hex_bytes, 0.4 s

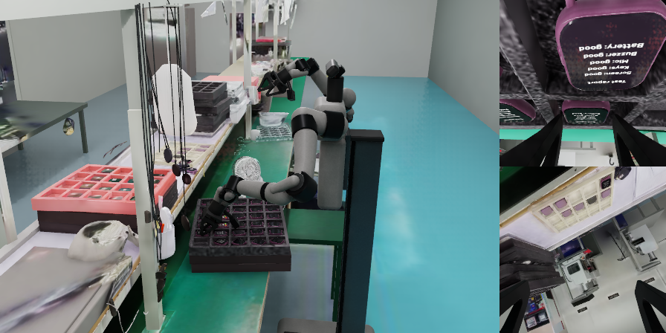R 63 406 2052, -78 62 10, -41 -39 -82, 89. L -179 855 1634, -52 85 -4, 7 -1 -100, 43. Camera 968, 0 34 94, 100 0 0

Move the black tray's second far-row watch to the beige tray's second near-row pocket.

80080080080080080002382F80784C800800800854
